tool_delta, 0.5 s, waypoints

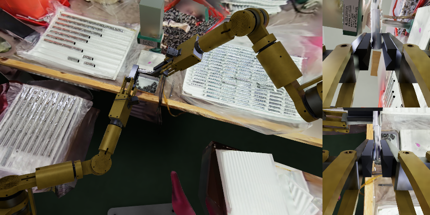R 17 735 478, -56 82 13, 25 1 97, 10. L -64 760 494, 25 2 97, 15 99 -6, 15. Camera 915, 4 91 41, 100 -5 0

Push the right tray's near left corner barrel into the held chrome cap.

R501500503500500499494 L501500501500500500485
